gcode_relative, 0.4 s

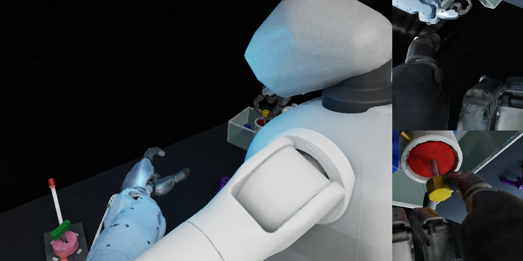R 474 -380 137, 1 17 -99, -100 -9 -3, 21, tips -52 -78 196, -48 -106 197, -27 -76 98, -7 -80 92, 11 -87 83. L 365 129 232, 9 -91 -40, 100 8 4, 75, tips -59 54 199, -59 143 200, -22 76 100, -3 78 94, 16 85 83. Camera -194 547 797, 63 -56 -55, -66 -75 0

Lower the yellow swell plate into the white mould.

T1 G91 G1 X-0.3 Y0.1 Z-0.2 A0.0 B0.0 C0.0 S40.5
T1 M100 (thumb) -0.8 1.5 0.6
T1 M100 (index) -0.5 -1.1 0.4
T2 G91 G1 X0.0 Y0.0 Z0.0 A0.0 B0.0 C0.0 S77.1
